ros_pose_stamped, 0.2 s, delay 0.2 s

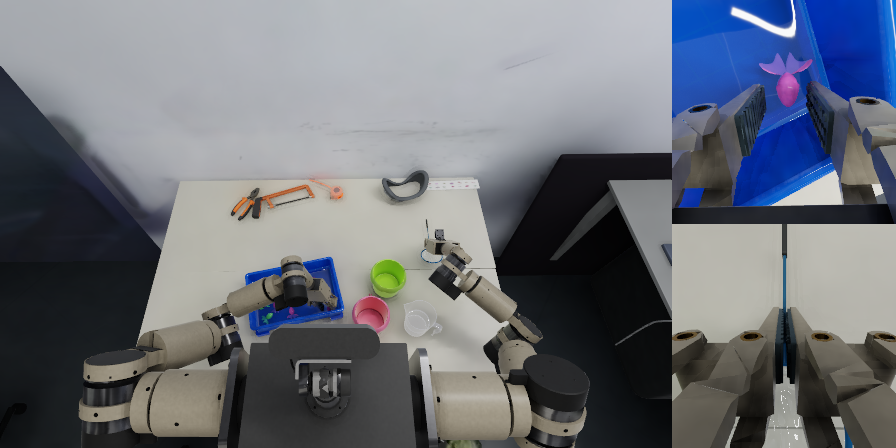R 566 -334 56, 59 5 -81, 0 -100 -6, 2. L 326 25 50, -3 -26 -96, -13 -96 26, 30. Camera -91 -26 1241, 52 2 -85, 1 -100 -2
right_pose: {position: {x: 0.5657, y: -0.3341, z: 0.0558}, orientation: {x: -0.951, y: 0.011, z: -0.307, w: 0.030}}
right_gripper: {position: 0.0017}
left_pose: {position: {x: 0.3262, y: 0.0254, z: 0.0501}, orientation: {x: 0.989, y: -0.065, z: -0.007, w: 0.133}}
left_gripper: {position: 0.0300}

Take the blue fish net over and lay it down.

right_pose: {position: {x: 0.5660, y: -0.3340, z: 0.0308}, orientation: {x: -0.951, y: 0.012, z: -0.308, w: 0.030}}
right_gripper: {position: 0.0000}
left_pose: {position: {x: 0.3262, y: 0.0233, z: 0.0421}, orientation: {x: 0.989, y: -0.065, z: -0.008, w: 0.133}}
left_gripper: {position: 0.0310}
